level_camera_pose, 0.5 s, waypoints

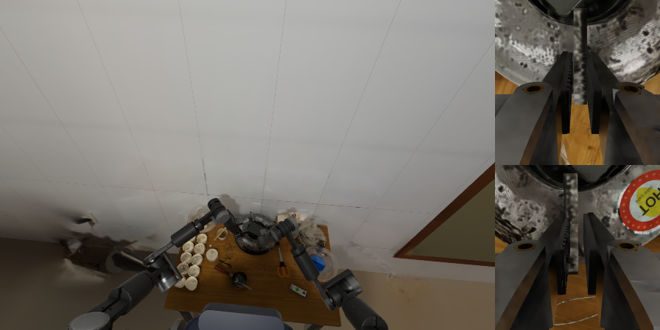R 103 1233 586, -10 94 33, 96 0 27, 9. L -7 1237 646, 34 94 9, 27 0 -96, 9. Camera 1300, 2 74 68, 100 -2 0
R526808397490594533596500527009 L498809411534594509527500404009

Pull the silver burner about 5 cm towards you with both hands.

R525808389490594533596500527000 L498809404533594509527499404000
